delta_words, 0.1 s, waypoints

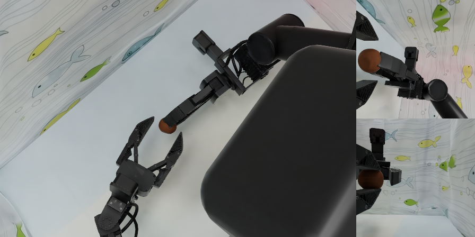R -19 926 134, -78 -5 -62, -4 100 -4, 31. L -27 923 121, 47 25 85, 87 0 -49, 67. Camera 1111, 0 99 15, 100 0 0

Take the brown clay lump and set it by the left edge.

R right 0 tipaway 0 close 7 L right 3 down 1 away 5 tipaway 0 close 7
